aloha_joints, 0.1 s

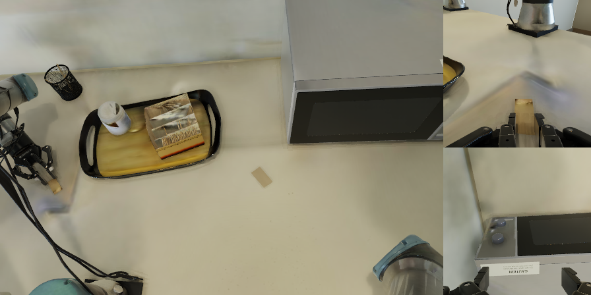R joints 44 -127 111 -94 -70 -40, 368 -459 430, 47 0 -88, 3 100 1, 87. L joints 118 -47 85 -74 -104 -10, 361 672 14, -58 -58 -57, -71 71 0, 26. Camera 7 0 876, 47 13 -87, 6 -99 -11
[2.062, -0.817, 1.481, -1.288, -1.810, -0.168, 0.30, 0.768, -2.225, 1.930, -1.638, -1.227, -0.707, 1.00]

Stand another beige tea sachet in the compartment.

[2.062, -0.848, 1.476, -1.261, -1.811, -0.166, 0.00, 0.768, -2.225, 1.930, -1.638, -1.227, -0.707, 1.00]
